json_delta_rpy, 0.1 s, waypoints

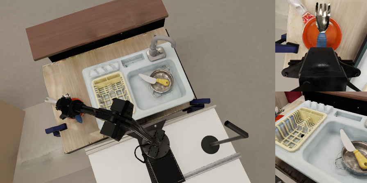R 235 240 38, 1 0 -100, 20 -98 0, 22. Camera -36 81 1001, 26 -10 -96, -38 -92 0

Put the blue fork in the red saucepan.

{"arm": {"position": {"x": 0.4, "y": 0.2, "z": -11.9}, "rotation": {"roll": -0.5, "pitch": 0.6, "yaw": 0.7}, "grip": 0.00}}
